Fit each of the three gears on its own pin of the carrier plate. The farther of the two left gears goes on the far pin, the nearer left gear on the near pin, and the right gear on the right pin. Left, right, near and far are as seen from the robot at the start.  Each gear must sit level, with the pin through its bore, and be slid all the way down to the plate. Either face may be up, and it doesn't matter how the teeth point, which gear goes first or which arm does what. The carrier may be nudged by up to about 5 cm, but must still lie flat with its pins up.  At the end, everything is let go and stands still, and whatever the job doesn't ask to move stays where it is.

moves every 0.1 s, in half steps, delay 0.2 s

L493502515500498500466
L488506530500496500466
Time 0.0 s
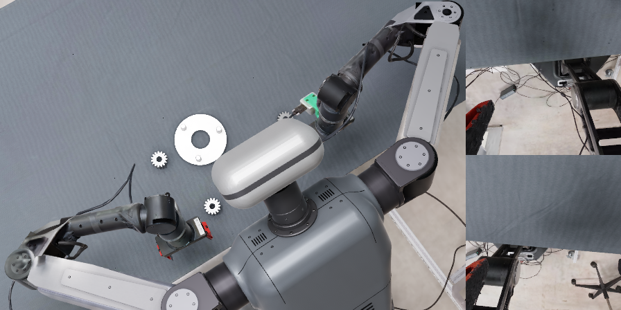C579 R554870332503598483581507558098 L473869267521596479589491545099

L472514568498492503478
L463518595498488503495
L453522621500484504500
L451524632500484504500
L450530638500484504500
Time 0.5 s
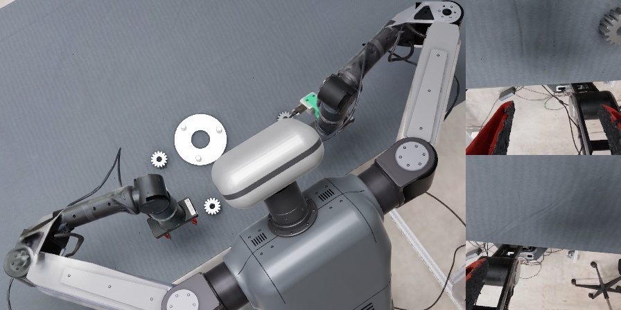C579 R554870332503598483581507558098 L465873283519596479586493550065

L454536636500484504500
L461538620499484506500
L469538608498486503500
L478534585498488503500
L483532569498488503500
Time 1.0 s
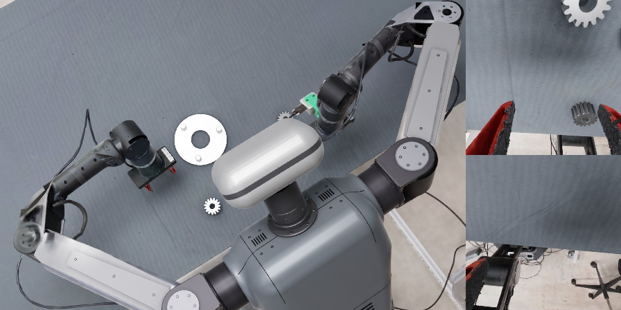C579 R554870332503598483581507558098 L451882315517597481578498563065

L493524545499494502500
L498518529499496502500
L503510514
L505506508
L506504501
